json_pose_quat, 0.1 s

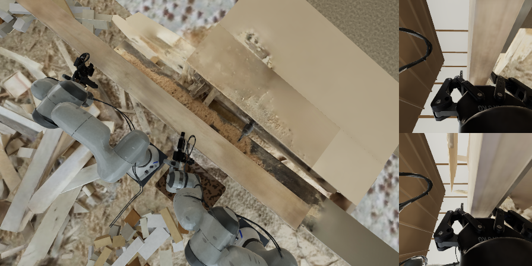R 248 295 34, 88 47 -1, -1 0 -100, 75. L 247 1099 31, 94 34 0, 1 -1 -100, 76. Camera 196 127 1094, 11 9 -99, 63 -78 0
{"right": {"position": [0.248, 0.295, 0.034], "rotation": [0.604, -0.607, 0.369, -0.361], "gripper": 0.075}, "left": {"position": [0.247, 1.099, 0.031], "rotation": [0.577, -0.579, 0.404, -0.410], "gripper": 0.076}}

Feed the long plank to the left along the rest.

{"right": {"position": [0.241, 0.275, 0.027], "rotation": [0.592, -0.598, 0.382, -0.381]}, "left": {"position": [0.242, 1.090, 0.025], "rotation": [0.577, -0.580, 0.404, -0.409], "gripper": 0.075}}
